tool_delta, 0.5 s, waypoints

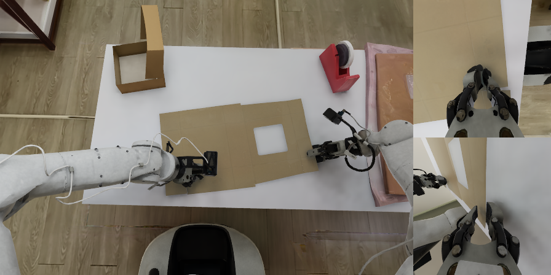R 341 851 191, -74 67 -3, 67 74 8, 18. L -24 865 124, 53 85 0, -1 1 -100, 0. Camera 881, 0 96 28, 100 0 0

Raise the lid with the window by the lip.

R522497500495499499501 L498500501500500500500
